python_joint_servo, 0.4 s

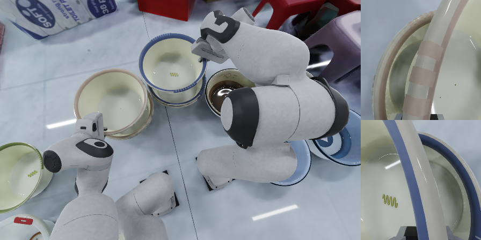R joints -22 2 0 -127 36 122 21, 512 -304 276, 16 47 -87, -28 -82 -50, 8. L joints 12 -37 9 -172 -35 153 30, 339 279 256, 45 -21 -87, 78 -38 49, 8. Camera 75 -2 926, 26 -10 -96, -38 -93 0
right.servo_j([-0.389, 0.039, 0.004, -2.215, 0.625, 2.125, 0.365])
right.gripper.move(0.008)
left.servo_j([0.214, -0.645, 0.151, -3.004, -0.616, 2.663, 0.527])
left.gripper.move(0.008)

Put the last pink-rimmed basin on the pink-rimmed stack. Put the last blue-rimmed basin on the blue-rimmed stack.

right.servo_j([-0.396, 0.112, -0.004, -2.268, 0.653, 2.203, 0.229])
right.gripper.move(0.000)
left.servo_j([0.042, -0.446, 0.332, -2.954, -0.750, 2.752, 0.817])
left.gripper.move(0.000)
